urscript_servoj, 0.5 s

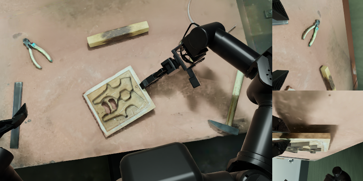R joints 97 -142 -85 -68 64 -72 -36, 378 -41 38, -33 85 -41, -15 38 91, 15. L joints 5 34 47 -142 -19 81 -93, 370 437 162, 75 -32 -58, -38 -92 2, 103. Camera 165 27 921, 22 -3 -98, -16 -99 0
servoj([1.6862, -2.4762, -1.4763, -1.1946, 1.1133, -1.2487, -0.6289]) # right
rq_move(217) # right
servoj([0.0865, 0.5864, 0.8174, -2.4859, -0.3350, 1.4215, -1.6191]) # left
rq_move(0) # left

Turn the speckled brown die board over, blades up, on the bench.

servoj([1.6660, -2.4880, -1.4175, -1.1935, 1.1254, -1.2160, -0.6748]) # right
rq_move(255) # right
